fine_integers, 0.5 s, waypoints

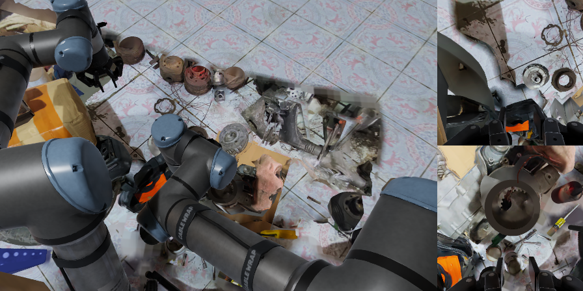R 401 53 348, -6 -15 -99, -87 -47 13, 35. L 692 358 427, -1 -1 -100, 48 -88 0, 38. Camera 74 -32 1254, 46 3 -89, 7 -100 0
40054,5253,34809,25605,-15210,377,3479,69169,35824,42657,30352,7835,-261,3822

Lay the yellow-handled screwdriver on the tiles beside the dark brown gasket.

30531,-4446,35113,23509,-17776,999,3507,69170,35819,42644,30369,7843,-272,3775
